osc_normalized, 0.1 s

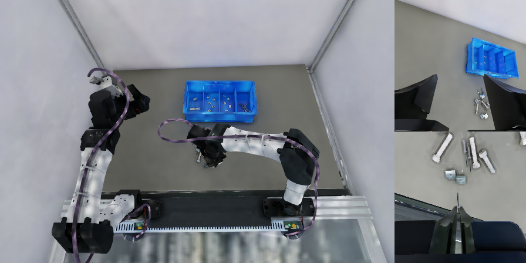R 165 -13 80, 16 8 -98, 44 -90 0, 4. L 332 267 300, 92 -14 -37, 2 -92 39, 84. Camera -149 21 952, 47 3 -88, -1 -100 -4

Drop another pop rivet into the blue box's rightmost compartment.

[-0.002, -0.002, -0.006, -0.002, 0.004, 0.000, 1.00, 0.000, 0.000, 0.000, 0.000, 0.000, 0.000, -1.00]
